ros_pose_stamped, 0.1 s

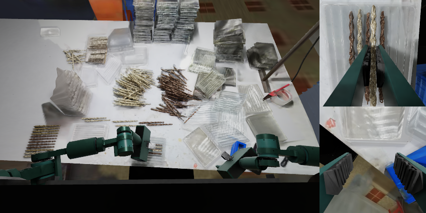R 150 -304 83, 12 9 -99, 60 -80 0, 60. L 230 59 37, -3 -27 -96, -99 11 0, 8. Base. Camera 59 1 874, 46 0 -89, -1 -100 -1
right_pose: {position: {x: 0.1496, y: -0.3040, z: 0.0829}, orientation: {x: -0.946, y: -0.314, z: -0.070, w: 0.024}}
right_gripper: {position: 0.0596}
left_pose: {position: {x: 0.2296, y: 0.0594, z: 0.0374}, orientation: {x: 0.661, y: -0.737, z: 0.092, w: 0.104}}
left_gripper: {position: 0.0080}
base: {forward: 0.0000, left: 0.0000, turn_left: 0.000}

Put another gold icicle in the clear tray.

right_pose: {position: {x: 0.1496, y: -0.3040, z: 0.0829}, orientation: {x: -0.947, y: -0.314, z: -0.071, w: 0.023}}
right_gripper: {position: 0.0602}
left_pose: {position: {x: 0.2300, y: 0.0589, z: 0.0344}, orientation: {x: 0.661, y: -0.737, z: 0.093, w: 0.104}}
left_gripper: {position: 0.0000}
